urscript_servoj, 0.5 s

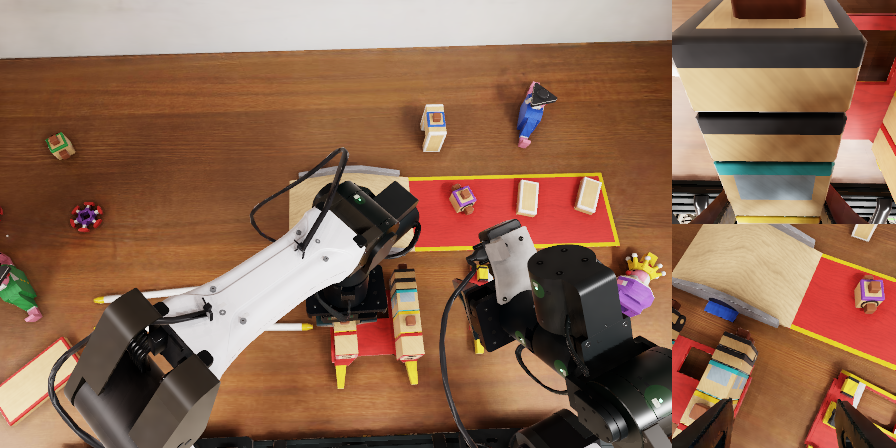R joints 23 42 42 -48 1 0, 216 -156 203, 60 25 -76, 39 -92 0, 50. L joints -47 106 82 -75 10 -48, 189 12 110, -26 0 -97, 4 -100 -1, 31. Camera 66 30 793, 36 -1 -93, -3 -100 0
servoj([0.4073, 0.7411, 0.7414, -0.8446, 0.0093, 0.0038]) # right
rq_move(119) # right
servoj([-0.8243, 1.8566, 1.4238, -1.3088, 0.1701, -0.8337]) # left
rq_move(170) # left

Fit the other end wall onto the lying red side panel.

rq_move(118) # right
servoj([-0.8312, 1.8799, 1.4207, -1.3078, 0.1690, -0.8287]) # left
rq_move(255) # left
